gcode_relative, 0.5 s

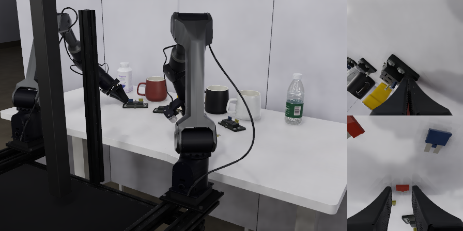R 293 -153 19, 28 -25 -93, 66 75 0, 26. L 413 264 22, 30 -67 -68, 42 74 -53, 0. Camera -826 -796 500, 79 53 -32, 56 -83 0

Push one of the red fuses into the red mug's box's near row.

T1 G91 G1 X0.8 Y1.1 Z-0.6 A0.1 B0.0 C0.1 S19.9
